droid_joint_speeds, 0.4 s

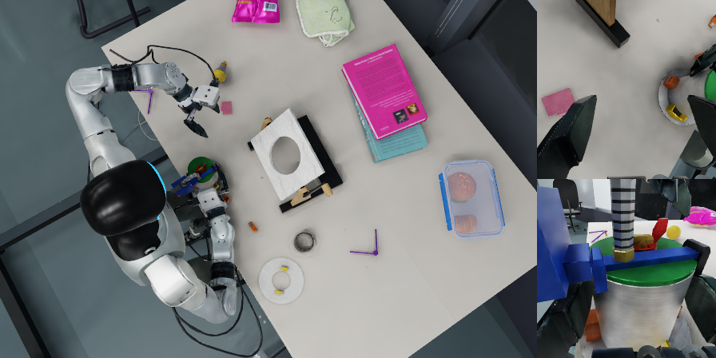R joints -19 -29 61 -2 20 -20 17, 168 91 56, 21 98 0, 98 -21 1, 71. L joints -56 100 -56 -13 -77 35 -44, 253 184 102, 24 -61 -76, -75 -61 25, 79. Camera 157 -260 1229, 12 20 -97, 85 -53 0

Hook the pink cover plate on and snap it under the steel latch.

[0.00, 0.00, 0.00, 0.00, 0.00, 0.00, 0.00, 0.30, -0.66, -0.74, -0.08, 0.49, 0.43, 1.23, 0.16, 0.00]
